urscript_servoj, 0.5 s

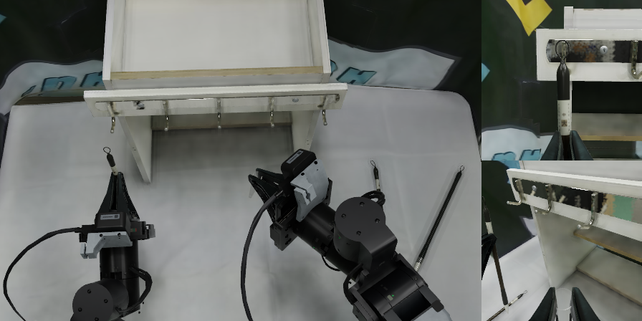R joints 33 78 66 0 -13 4, 358 -26 335, 69 70 -20, 69 -71 -11, 12. L joints -29 84 27 76 -30 9, 378 188 281, 96 5 29, 4 -100 2, 7. Camera 79 3 1058, 39 0 -92, -1 -100 0
servoj([0.5711, 1.3592, 1.1451, 0.0023, -0.2192, 0.0672]) # right
rq_move(224) # right
servoj([-0.5059, 1.4712, 0.4782, 1.3316, -0.5280, 0.1496]) # left
rq_move(237) # left

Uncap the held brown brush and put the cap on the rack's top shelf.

servoj([0.4952, 1.3416, 1.3599, -0.2043, -0.1347, 0.0220]) # right
rq_move(255) # right
servoj([-0.5090, 1.4926, 0.4591, 1.3291, -0.5193, 0.1556]) # left
rq_move(255) # left
